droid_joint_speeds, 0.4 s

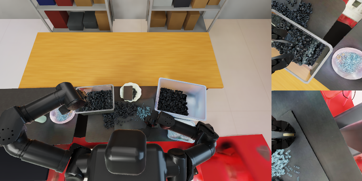R joints 147 -123 -118 -135 41 4 92, 262 -151 22, 1 0 -100, 43 90 0, 7. L joints 30 125 42 -123 -72 -70 -6, 385 302 215, 25 4 -97, 77 60 23, 30. Camera 58 -32 1170, 40 -1 -92, -1 -100 1

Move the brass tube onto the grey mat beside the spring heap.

[-0.01, 0.00, 0.00, -0.03, -0.01, 0.04, 0.02, 0.79, 0.00, 0.00, 0.00, 0.00, 0.00, 0.00, 0.00, 0.68]
